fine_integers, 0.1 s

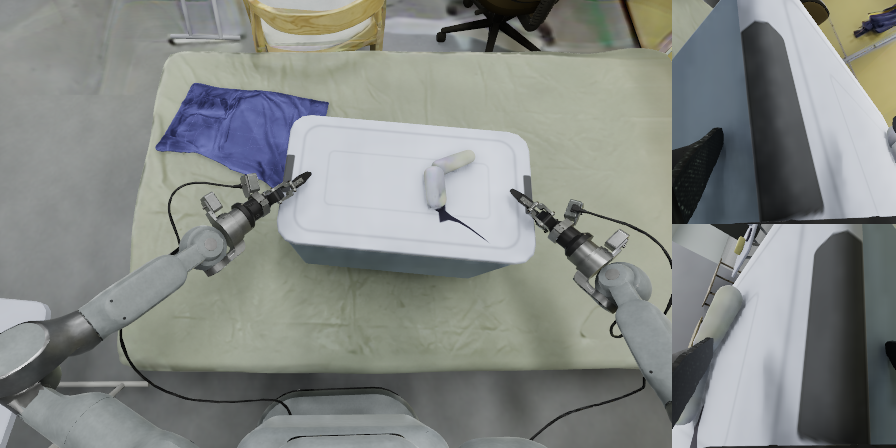R 560 -433 390, 79 54 -28, 8 -55 -83, 100. L 613 88 394, 67 -69 -28, -18 -52 84, 100. Camera 163 9 1297, 34 0 -94, -1 -100 0
55994,-43279,38975,-19384,4458,-10068,10040,61280,8785,39363,19335,2497,8757,10040

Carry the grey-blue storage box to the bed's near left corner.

55369,-39743,39242,-19198,4059,-9702,10040,59424,10096,39786,19220,2560,8811,10040
